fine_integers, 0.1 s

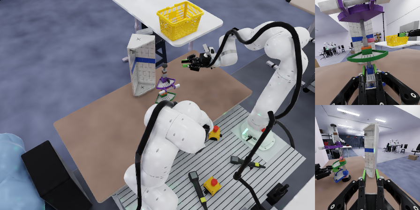R 527 -235 198, 47 88 2, 88 -47 8, 35. L 378 20 107, 99 -14 4, -14 -99 0, 30. Camera -274 578 1171, 50 -38 -78, -60 -80 0
52679,-23550,19803,-15250,-9988,-16345,3494,37837,1960,10685,21076,-1505,21851,2989

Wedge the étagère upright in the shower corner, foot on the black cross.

52694,-23563,19812,-15248,-9987,-16345,3584,38671,1753,10686,21089,-1544,21837,3036
